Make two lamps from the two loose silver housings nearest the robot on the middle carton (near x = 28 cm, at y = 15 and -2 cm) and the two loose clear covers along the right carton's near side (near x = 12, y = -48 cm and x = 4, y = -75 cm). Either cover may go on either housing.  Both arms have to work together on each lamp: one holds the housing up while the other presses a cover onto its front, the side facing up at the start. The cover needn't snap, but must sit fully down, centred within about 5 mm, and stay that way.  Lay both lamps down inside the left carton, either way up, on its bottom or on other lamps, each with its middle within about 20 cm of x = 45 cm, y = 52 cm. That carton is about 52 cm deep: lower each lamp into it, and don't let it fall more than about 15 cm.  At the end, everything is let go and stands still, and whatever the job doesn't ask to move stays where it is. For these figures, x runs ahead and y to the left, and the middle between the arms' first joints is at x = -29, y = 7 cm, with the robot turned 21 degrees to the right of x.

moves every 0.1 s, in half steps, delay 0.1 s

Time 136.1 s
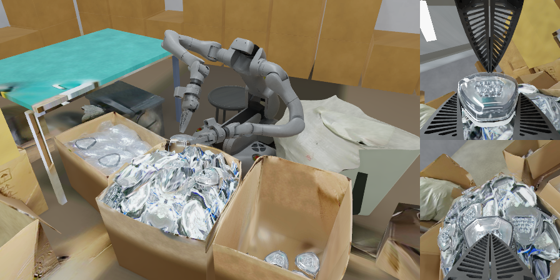C534 R467714581472568432444546569000e440649710 L472726574420486442444549566117e621725613

R493496498
R497498497
hold
hold
R499502496
R499506493
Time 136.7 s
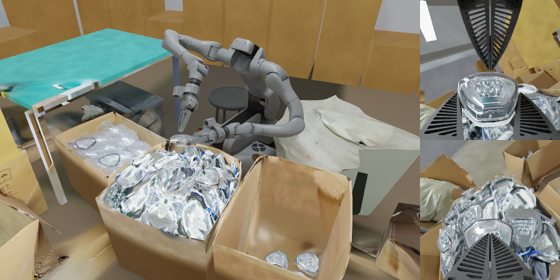C534 R466713581472568432444546569000e440649710 L472726574420486442444549566117e621725613

R499508493
R500512492
R499514493
R499512493
R497508494
